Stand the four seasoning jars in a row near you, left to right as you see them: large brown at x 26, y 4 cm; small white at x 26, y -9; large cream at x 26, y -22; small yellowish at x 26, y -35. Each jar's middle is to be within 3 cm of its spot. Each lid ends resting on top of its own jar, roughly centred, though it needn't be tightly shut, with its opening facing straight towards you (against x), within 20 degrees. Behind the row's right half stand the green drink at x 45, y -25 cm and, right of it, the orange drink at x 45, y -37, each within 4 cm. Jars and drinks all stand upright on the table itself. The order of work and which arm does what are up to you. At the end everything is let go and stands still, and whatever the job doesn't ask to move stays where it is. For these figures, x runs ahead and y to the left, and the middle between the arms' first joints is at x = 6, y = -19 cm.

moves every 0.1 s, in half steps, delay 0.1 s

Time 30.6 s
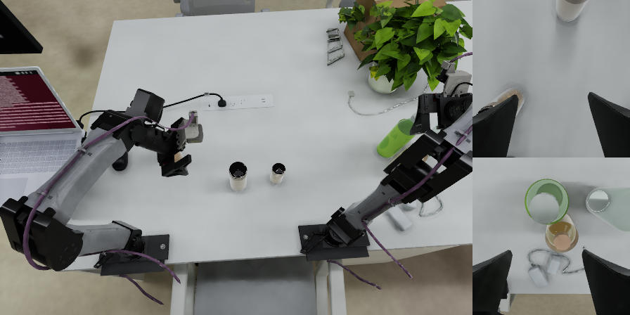C562 R637660358496588547600502505087 L464671340561578511519499402086

R501484510506496499500 L498496496
R499488508506498499500 L498496496
R498494504 L500496496
R498496502 L502496496
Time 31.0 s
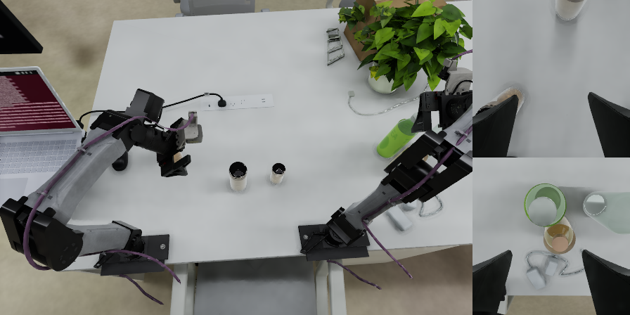C562 R637658359497587548600501506087 L464671340561578511519499402086

R498496502 L502496498
hold
hold
hold
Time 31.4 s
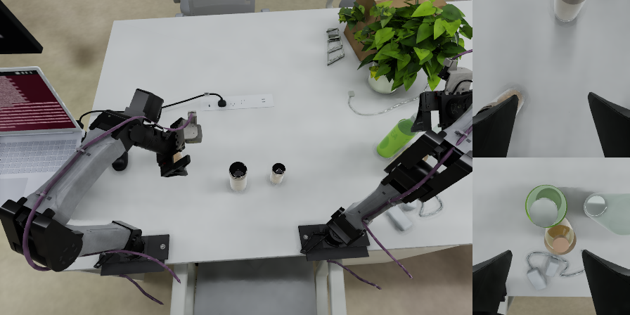C562 R637658359496587549600501506087 L464671339562578511518499402086

hold
R497508528
R494516556
R490522555
R489532545493502505500
